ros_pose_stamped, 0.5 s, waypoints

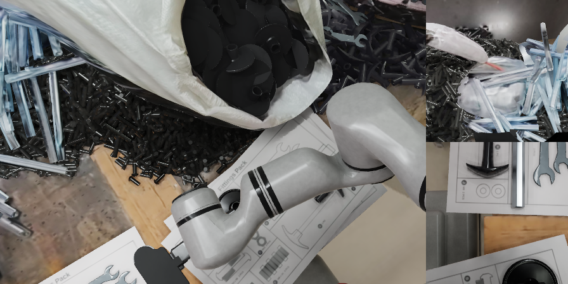R 233 2 41, -1 0 -100, 100 3 -1, 19. L 529 317 183, 80 -23 -56, -28 -96 0, 62. Camera 176 28 931, 23 -16 -96, -57 -82 0
right_pose: {position: {x: 0.2329, y: 0.0020, z: 0.0412}, orientation: {x: -0.695, y: -0.719, z: 0.003, w: 0.005}}
right_gripper: {position: 0.0193}
left_pose: {position: {x: 0.5295, y: 0.3167, z: 0.1828}, orientation: {x: 0.874, y: -0.124, z: 0.465, w: 0.066}}
left_gripper: {position: 0.0620}

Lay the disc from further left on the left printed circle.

right_pose: {position: {x: 0.2343, y: 0.0018, z: 0.0412}, orientation: {x: -0.695, y: -0.719, z: 0.002, w: 0.004}}
right_gripper: {position: 0.0343}
